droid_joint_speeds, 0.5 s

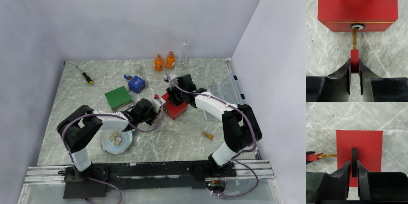R joints 24 92 56 -13 -9 -12, 355 -127 98, 53 40 -75, 62 -78 2, 10. L joints -51 103 48 18 -1 1, 287 -32 49, 53 -61 -60, -77 -64 -2, 14. Camera -175 -1 952, 52 -2 -85, -3 -100 0

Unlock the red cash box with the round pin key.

[0.00, 0.00, 0.00, 0.00, 0.00, 0.00, 1.00, -0.01, -0.15, -0.17, 0.00, 0.03, 0.02, 1.00]
